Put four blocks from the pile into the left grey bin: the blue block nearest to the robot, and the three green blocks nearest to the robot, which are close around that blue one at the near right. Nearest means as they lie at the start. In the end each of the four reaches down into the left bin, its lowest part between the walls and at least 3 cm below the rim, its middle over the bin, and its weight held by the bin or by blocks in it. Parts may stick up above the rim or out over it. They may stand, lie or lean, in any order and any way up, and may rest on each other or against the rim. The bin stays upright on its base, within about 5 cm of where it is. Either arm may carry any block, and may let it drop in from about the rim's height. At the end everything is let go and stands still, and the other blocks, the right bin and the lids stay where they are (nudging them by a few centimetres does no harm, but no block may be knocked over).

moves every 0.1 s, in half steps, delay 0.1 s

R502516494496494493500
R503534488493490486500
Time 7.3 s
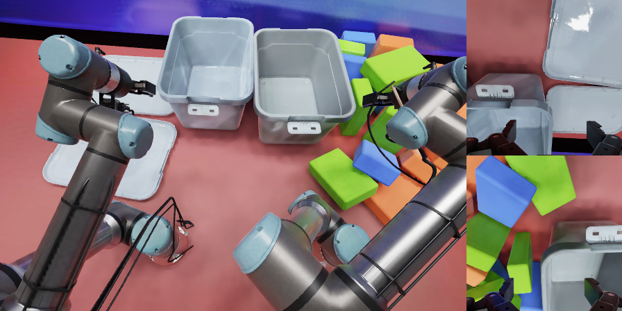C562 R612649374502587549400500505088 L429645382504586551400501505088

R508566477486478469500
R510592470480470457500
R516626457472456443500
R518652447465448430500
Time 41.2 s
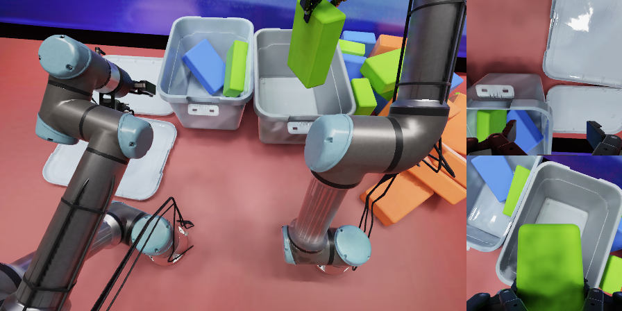C562 R558612423496599510594500533068 L429645382504586551400501505088

R273526567514524516490
R275542566512526516490
R278554564513526514490
R287576560511526511490
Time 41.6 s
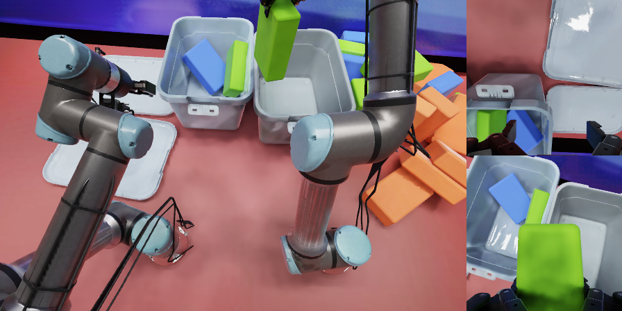C562 R531615431491598516597505524068 L429645382504586551400501505088

R294594556510524509490
R312624551509524505490
R326646546506522500490
R347670535505520495490
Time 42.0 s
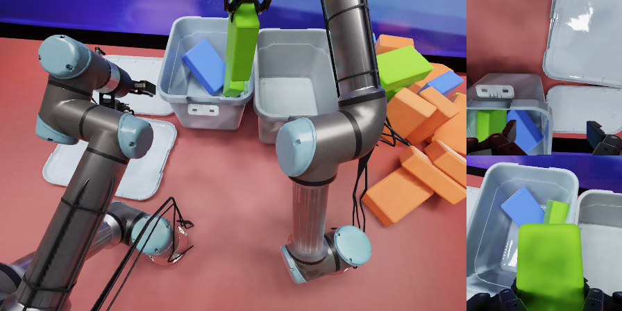C562 R506626438489597522599508514068 L429645382504586551400501505088

R362686527505520491490
R384686516505516489490
R400680510503514488490
R420658503503512490490
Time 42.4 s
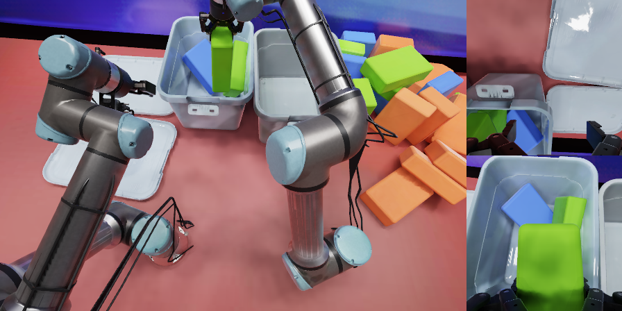C562 R489647442494597524600505506068 L429645382504586551400501505088

R435636501502510492490
R454602500502508494490
R467574499503506495490
R479548501503504497520
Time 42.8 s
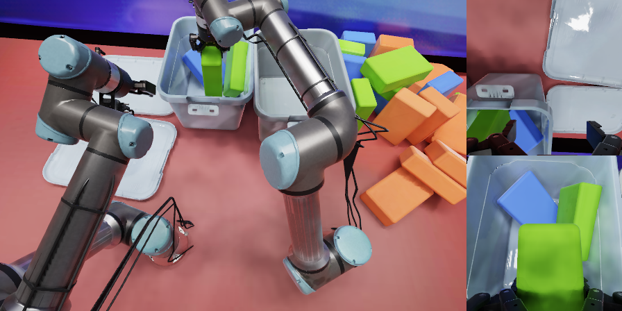C562 R481664443498597525600502501068 L429645382504586551400501505088

R487530501501502498520
R494518500501500498520
R498510501500500500520
R498506499500500500518
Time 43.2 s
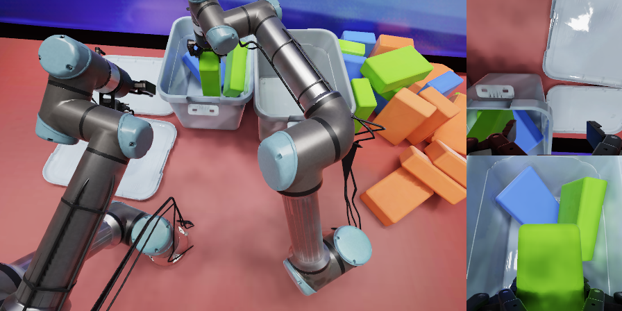C562 R479669442499597526600501500078 L429645382504586551400501505088

hold
hold
hold
hold
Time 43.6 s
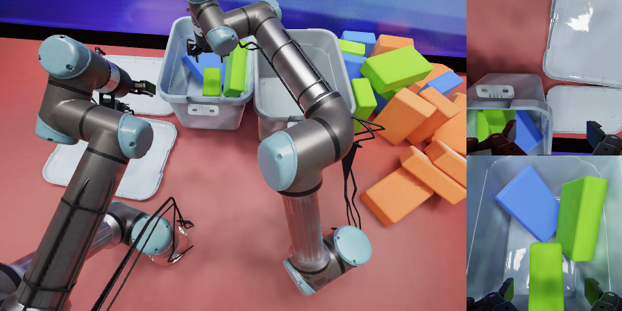C562 R479669442499597526600501500088 L429645382504586551400501505088

hold
hold
R519496497
R541494494502500499500
R580490488504500499500
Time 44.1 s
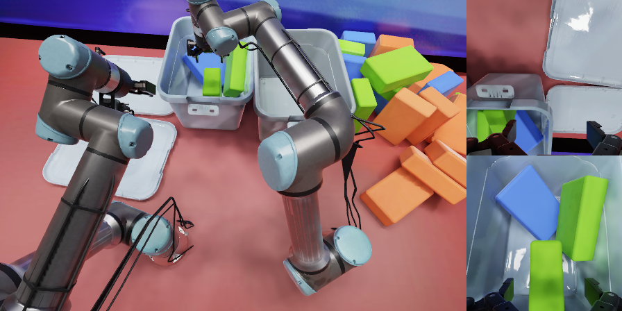C562 R479669442499597526600501500088 L429645382504586551400501505088

R614486483508500500500
R656484474510500501500
R689482468514500502500
R712484460516502502500
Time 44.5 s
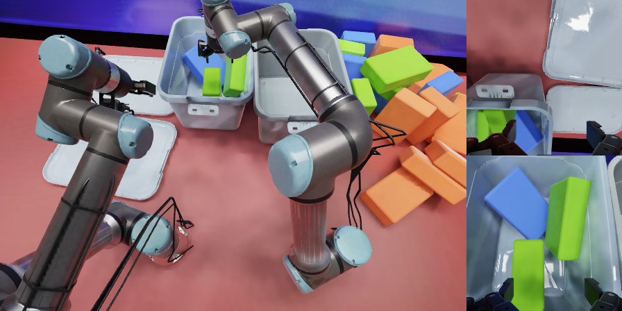C562 R492668440499596529600501500088 L429645382504586551400501505088

R725484455518502503500
R732486453520502503500
R735488450522502504500
R736490448522502502500
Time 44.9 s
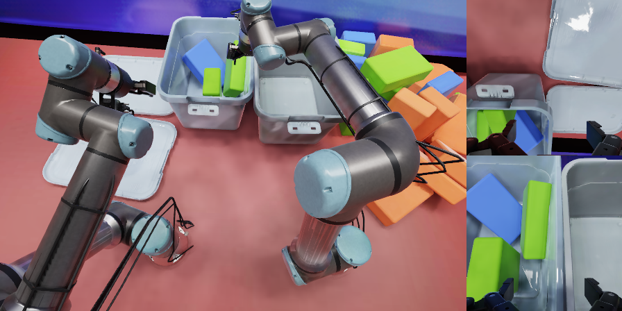C562 R518666436498594535600502500088 L429645382504586551400501505088

R736490446524502502500
R736492446525504500500
R735492443527504501500
R735494443529506500500
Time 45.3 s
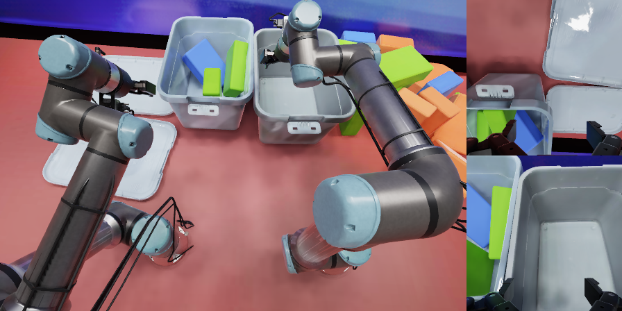C562 R547664430497590544600503499088 L429645382504586551400501505088

R735496441529506500500
R734500441532506498500
R734502439532508496500
R733506437533508494500
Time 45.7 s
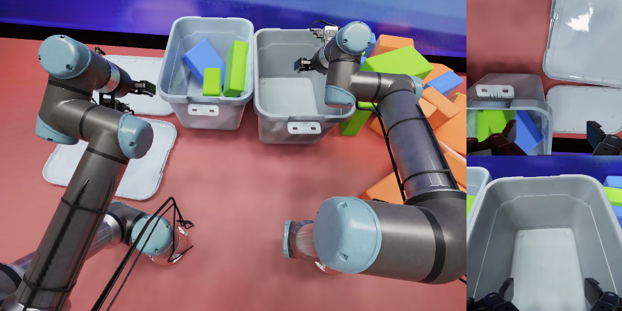C562 R575664423498583555600504497088 L429645382504586551400501505088

R733508437533508494500
R731516434535510493500
R730522432535510493500
R726540429538508491500
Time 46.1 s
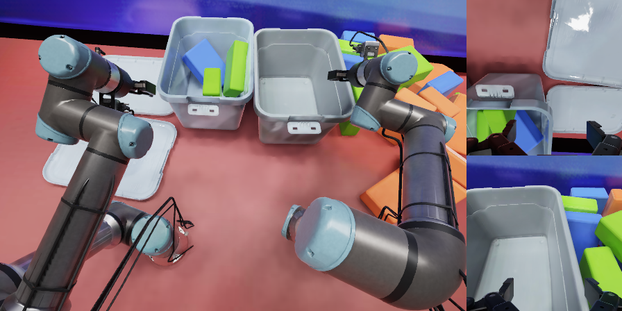C562 R603665416502575566600503494088 L429645382504586551400501505088

R721554427538508490500
R693594428539504488500
R668626429539502488500
R615664442532496488500
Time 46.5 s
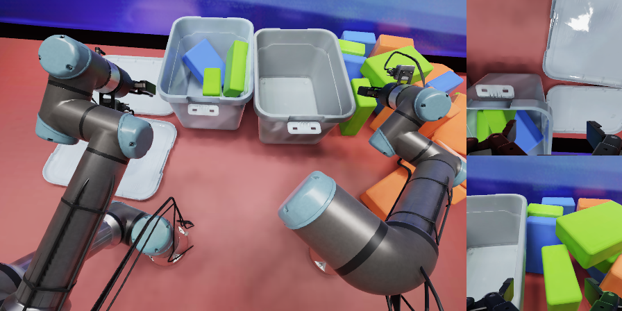C562 R630672408507564577600500491088 L429645382504586551400501505088

R570692455528492489500
R525692476521488491500
R494684492517486492500
R477656502510488494500
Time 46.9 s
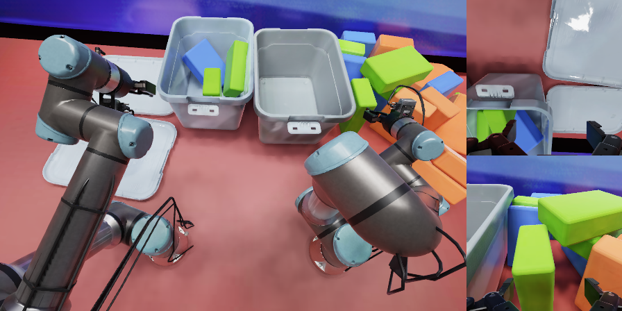C562 R641693403507553584600497494088 L429645382504586551400501505088

R471632509507488496500
R473598507505492497500
R477574508502492499500
R484546506
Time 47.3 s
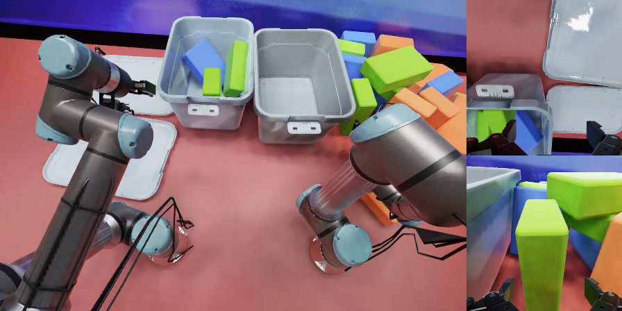C562 R638710403504550587600495498088 L429645382504586551400501505088

R491528504
R496514501
R498508499
R500504500
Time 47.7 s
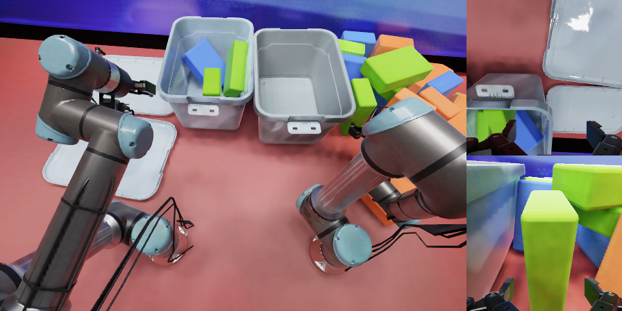C562 R637714404502550587600495500088 L429645382504586551400501505088

hold
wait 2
R502512515
R504522532
R506534555
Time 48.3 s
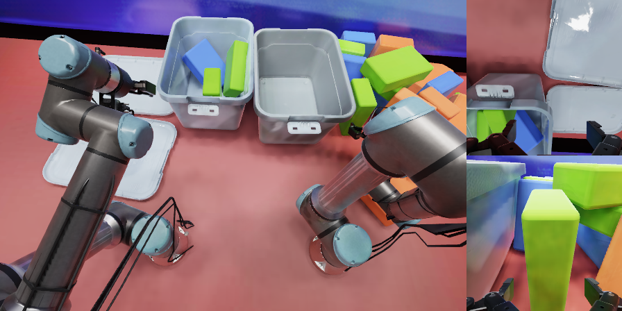C562 R636715404502550587600495501088 L429645382504586551400501505088

R507544572502500499500
R505548580
R505548580
R503540567
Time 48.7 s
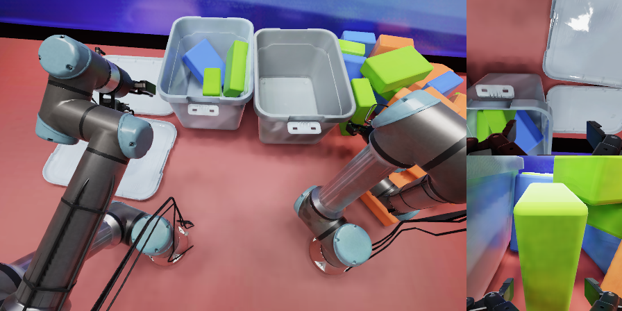C562 R637719412502549587600495501088 L429645382504586551400501505088

R502532554
R501520535500500500460
R502514523500500500460
R501508513500500500460
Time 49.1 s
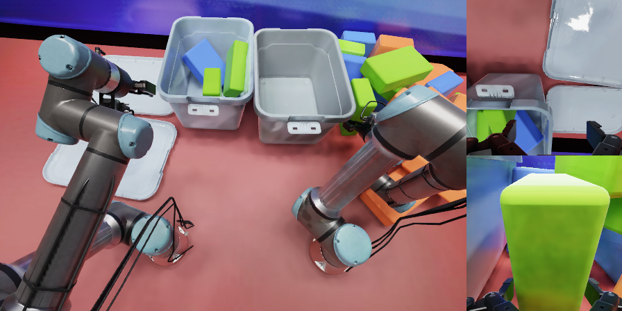C562 R637723419502549587600494501088 L429645382504586551400501505088

R502504507
R501502504500502500460
R501502502500502500460
R499500502500502500460
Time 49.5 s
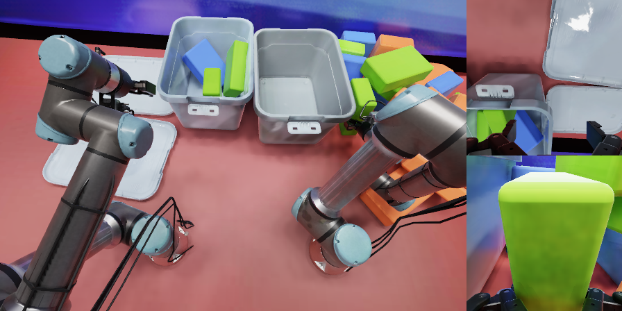C562 R637724420502549587600494501068 L429645382504586551400501505088

R500500500500500500460
hold
hold
hold
R500490494
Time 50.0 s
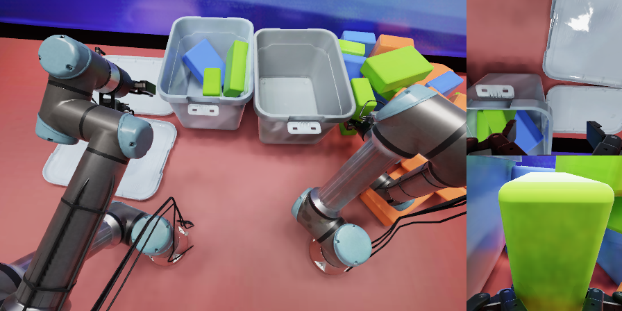C562 R637724420502548587600494500068 L429645382504586551400501505088

R499478487500498500490
R497450474502494499490
R496424462505492495490
R496386447510490494490
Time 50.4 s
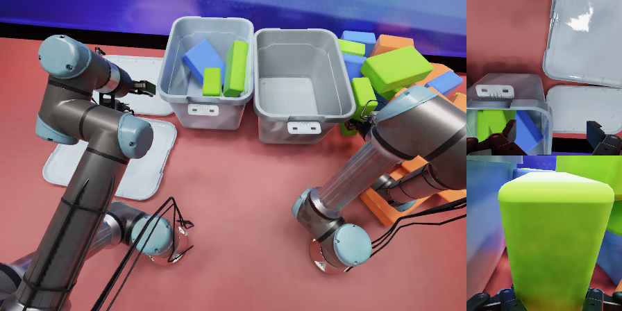C562 R637722419501548588600494502068 L429645382504586551400501505088

R495356434514490493490
R490322431517490490490
R486298430520492489490
R477282438520494489490
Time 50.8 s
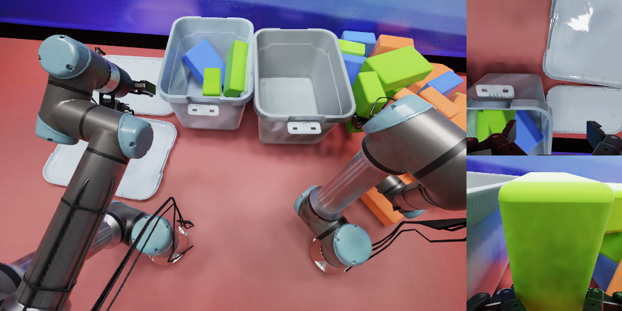C562 R637705412499544590599491506068 L429645382504586551400501505088

R468272448518496486490
R462266463516498486490
R457262476512502485490
R435268495508502486490
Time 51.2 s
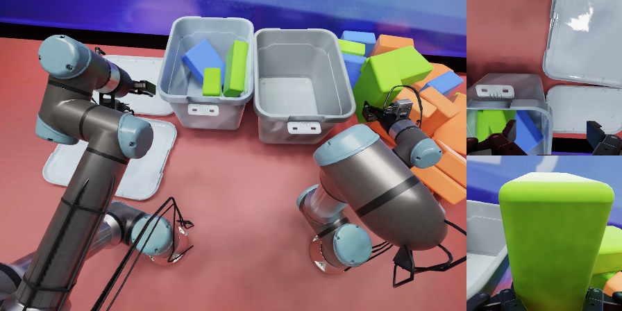C562 R634678405499537593599486507068 L429645382504586551400501505088

R415276508503502488490
R375304524497498495490
R344330534492494500490
R312366543486492505490
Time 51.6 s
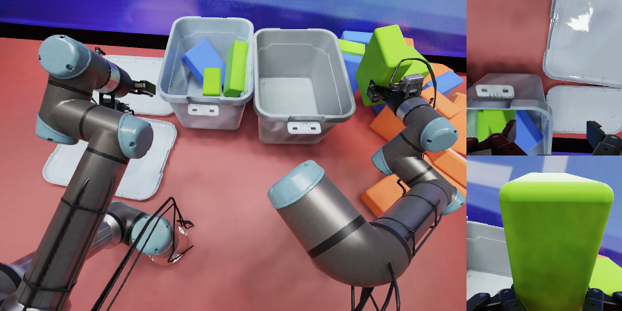C562 R624652406501535594598481506068 L429645382504586551400501505088

R292394547483488510490
R277422550480488513490
R269442549477486515490
R265460548477486517490
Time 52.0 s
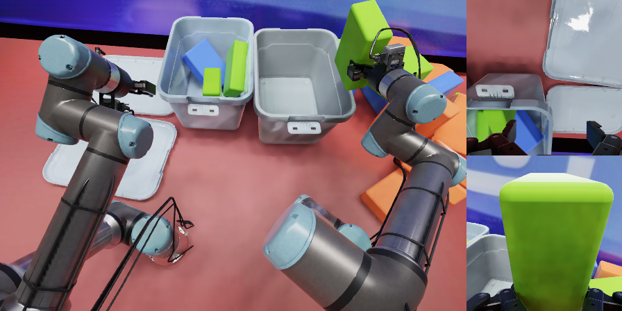C562 R601638412495542591598485512068 L429645382504586551400501505088

R261472547477486517490
R259482547477486517490
R258488546475488516490
R258494546475488516490
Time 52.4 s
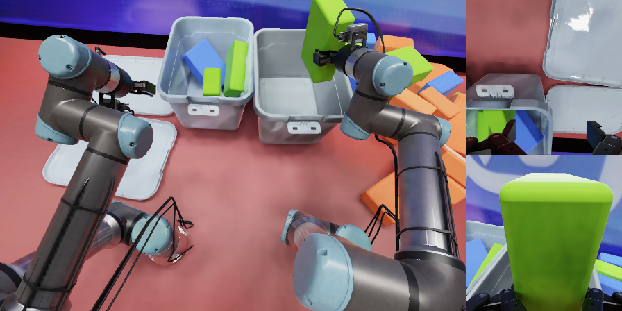C562 R572635418486550586598494519068 L429645382504586551400501505088

R256500546475490516490
R256506544475492514490
R256510544475492514490
R257514542476494512490
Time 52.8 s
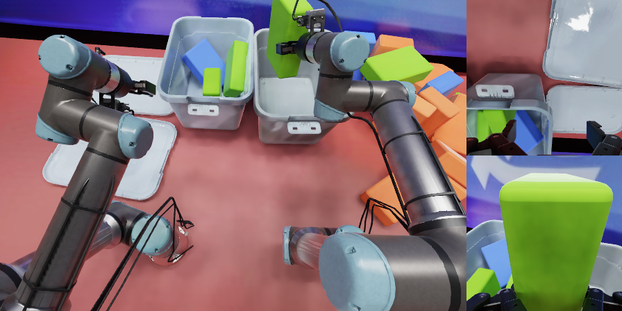C562 R543635424479558579597503524068 L429645382504586551400501505088

R257518542476496512490
R257524542477498510490
R259530542477500510490
R259538542477502508490
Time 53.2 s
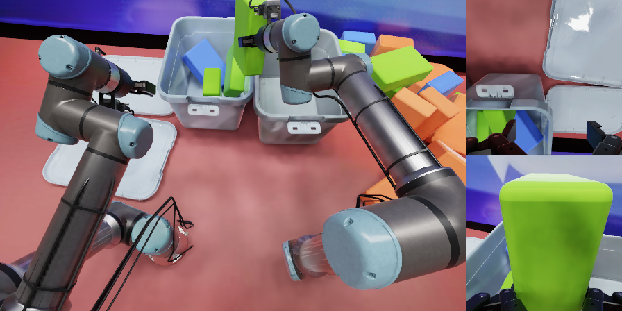C562 R514637430474564572596510525068 L429645382504586551400501505088

R260546543477502508490
R265560542476506504490
R269572543475508501490
R287600546471514492490
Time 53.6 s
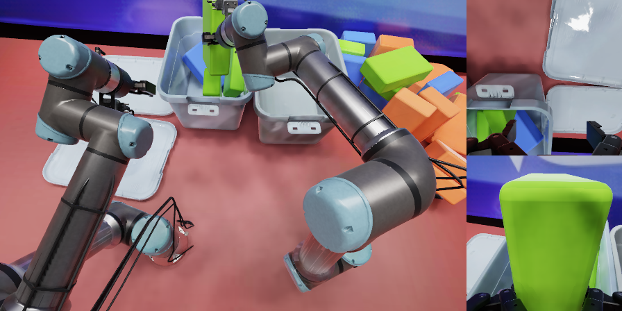C562 R486642435472570565596516523068 L429645382504586551400501505088

R303624548469518485490
R342644546469522477490
R378658544468524473490
R413648537472522472490
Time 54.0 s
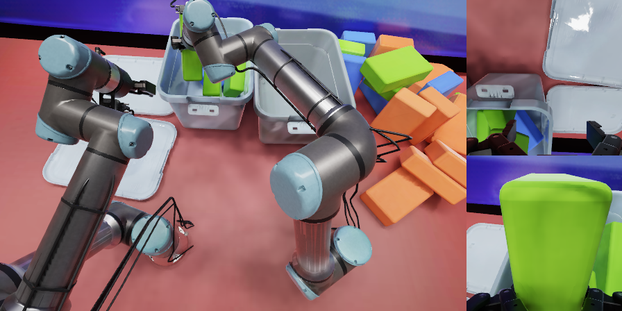C562 R462656441480580557598514515068 L429645382504586551400501505088

R440636529476520473490
R461604521483516479490
R475578516488512482490
R485550510492508490520
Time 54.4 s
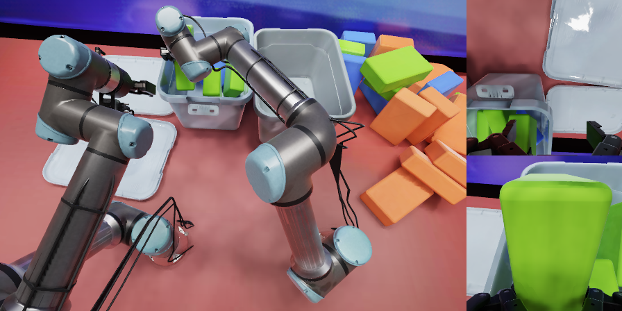C562 R453672445494587549600504506068 L429645382504586551400501505088

R492532506496504493520
R495518503499502498520
R498508501499502498520
R498504501500502500518
